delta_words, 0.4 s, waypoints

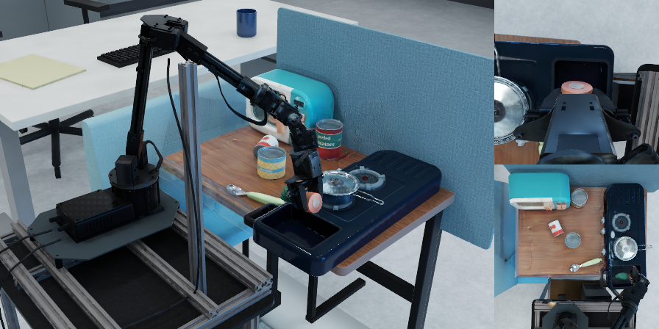R 115 590 944, 21 95 -23, -68 -3 -73, 35. Camera 693, 0 48 88, 100 0 0

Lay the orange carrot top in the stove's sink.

R right 5 down 37 near 18 tipaway 2 ccw 2 tipright 1 close 35
